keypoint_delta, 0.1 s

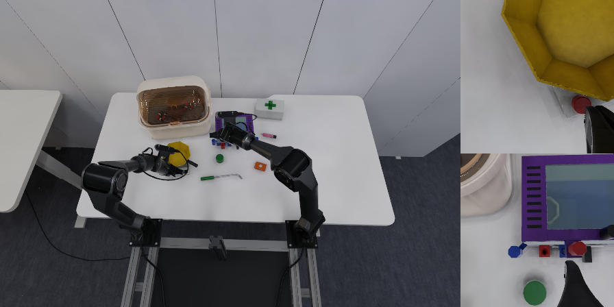R -16 918 561, -3 86 50, 100 1 4, 35. L -287 1018 435, 6 96 26, 97 0 -23, 0. Camera 1079, -1 89 45, 100 2 0

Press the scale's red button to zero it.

R500500500495500499504500500 L499523501503501497494501499
